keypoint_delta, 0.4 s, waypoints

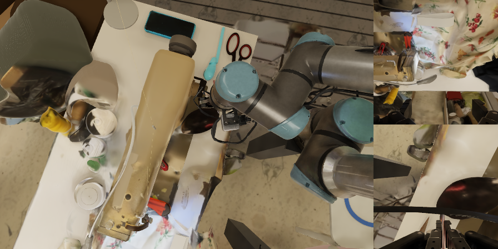R 95 769 202, 0 99 12, -99 1 -13, 7. L -97 402 -275, -46 87 16, -30 2 -95, 88. Camera 841, 0 98 18, 100 0 0

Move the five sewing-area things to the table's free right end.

R535518575506496512520495529
